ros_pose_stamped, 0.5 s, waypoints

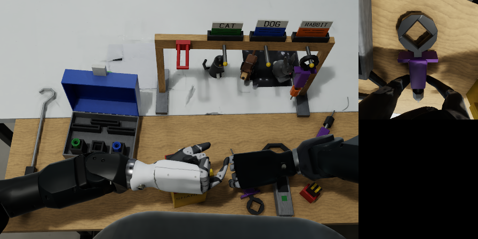R 393 -105 12, 33 12 -94, -37 93 -1, 21, tips 7 107 157, 7 149 173, 0 109 113, -18 110 112, -34 114 112. L 380 -28 187, 71 -64 -27, -63 -76 15, 39, tips 15 88 167, 17 149 174, 13 100 115, 31 105 113, 47 106 109. Camera 103 25 872, 45 3 -89, 7 -100 0
right_pose: {position: {x: 0.3929, y: -0.1050, z: 0.0118}, orientation: {x: -0.186, y: 0.966, z: 0.029, w: 0.177}}
right_gripper: {position: 0.0212}
right_thumb: {thumb_x: 0.0075, thumb_y: 0.1068, thumb_z: 0.1571}
right_index: {index_x: 0.0070, index_y: 0.1494, index_z: 0.1732}
right_middle: {middle_x: 0.0000, middle_y: 0.1087, middle_z: 0.1132}
right_ring: {ring_x: -0.0180, ring_y: 0.1104, ring_z: 0.1120}
right_little: {little_x: -0.0339, little_y: 0.1137, little_z: 0.1122}
left_pose: {position: {x: 0.3798, y: -0.0275, z: 0.1869}, orientation: {x: 0.764, y: -0.228, z: 0.545, w: 0.259}}
left_gripper: {position: 0.0393}
left_thumb: {thumb_x: 0.0150, thumb_y: 0.0879, thumb_z: 0.1675}
left_index: {index_x: 0.0166, index_y: 0.1494, index_z: 0.1745}
left_middle: {middle_x: 0.0132, middle_y: 0.1005, middle_z: 0.1154}
left_ring: {ring_x: 0.0308, ring_y: 0.1054, ring_z: 0.1134}
left_little: {little_x: 0.0471, little_y: 0.1057, little_z: 0.1089}

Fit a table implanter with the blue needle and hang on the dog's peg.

right_pose: {position: {x: 0.4002, y: -0.0953, z: 0.0685}, orientation: {x: -0.086, y: 0.986, z: 0.035, w: 0.139}}
right_gripper: {position: 0.0000}
left_pose: {position: {x: 0.3456, y: -0.0322, z: 0.1861}, orientation: {x: 0.764, y: -0.234, z: 0.542, w: 0.259}}
left_gripper: {position: 0.0459}
left_thumb: {thumb_x: 0.0150, thumb_y: 0.0881, thumb_z: 0.1674}
left_index: {index_x: 0.0166, index_y: 0.1492, index_z: 0.1745}
